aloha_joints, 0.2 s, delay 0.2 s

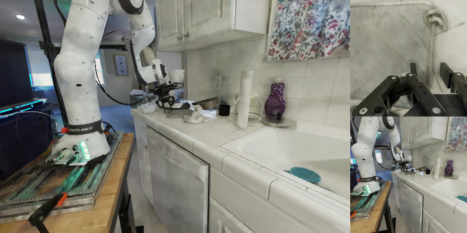R joints 25 23 25 -128 -43 150 -4, 363 431 30, 20 0 -98, -98 0 -20, 41. Camera 270 -620 289, 13 95 -28, 99 -15 -5
[0.432, 0.406, 0.444, -2.237, -0.744, 2.626, -0.067, 0.47]

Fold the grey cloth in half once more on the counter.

[0.446, 0.442, 0.422, -2.221, -0.775, 2.642, -0.047, 0.47]
